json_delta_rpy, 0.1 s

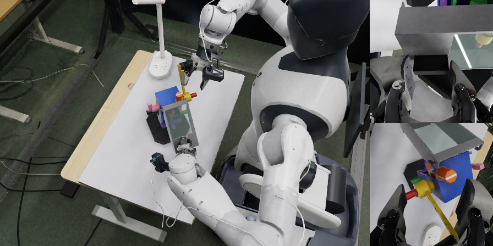R 346 38 337, 13 58 -80, 84 37 40, 69. L 309 196 199, 26 -76 -60, 43 -47 77, 48. Camera 110 743 1244, 19 -51 -84, -94 -35 0

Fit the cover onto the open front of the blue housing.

{"left": {"position": {"x": 1.3, "y": -1.5, "z": -0.8}, "grip": 0.03}}
